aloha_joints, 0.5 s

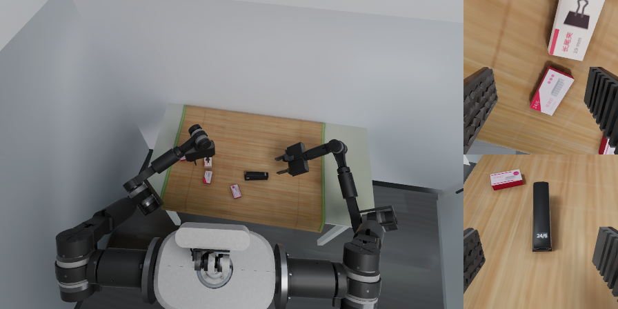R joints -58 60 70 -77 86 92 -79, 537 -247 140, -6 76 -65, 100 9 0, 67. L joints -129 -98 142 -76 -28 106 -74, 562 138 101, -1 -1 -100, 31 -95 0, 57. Camera -83 -45 1383, 47 2 -88, 5 -100 0
[-2.255, -1.706, 2.486, -1.327, -0.482, 1.843, -1.290, 0.71, -1.011, 1.042, 1.213, -1.346, 1.500, 1.610, -1.377, 0.84]

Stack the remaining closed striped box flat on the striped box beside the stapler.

[-2.346, -1.568, 2.381, -1.171, -0.541, 1.737, -1.060, 0.72, -1.011, 1.042, 1.213, -1.346, 1.500, 1.610, -1.377, 0.85]
